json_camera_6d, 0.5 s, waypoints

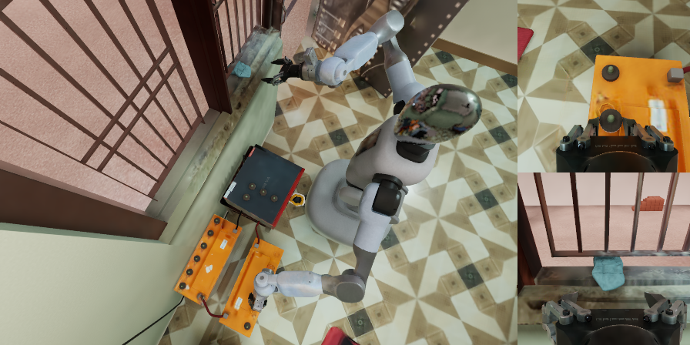R 33 -435 1058, -80 -23 56, 44 -86 27, 95. L -22 693 1272, -17 71 68, -94 -32 10, 35. Camera 1846, 0 -31 -95
{"right": {"position": [0.033, -0.435, 1.058], "rotation": [-0.417, -0.464, -0.781, 0.438, -0.856, 0.275], "gripper": 0.095}, "left": {"position": [-0.022, 0.693, 1.272], "rotation": [-0.288, 0.625, -0.726, -0.943, -0.317, 0.100], "gripper": 0.035}}

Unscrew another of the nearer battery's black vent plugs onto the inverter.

{"right": {"position": [0.033, -0.435, 1.058], "rotation": [-0.418, -0.463, -0.782, 0.437, -0.857, 0.273], "gripper": 0.096}, "left": {"position": [-0.020, 0.561, 1.240], "rotation": [-0.493, 0.524, -0.694, -0.822, -0.542, 0.175], "gripper": 0.029}}
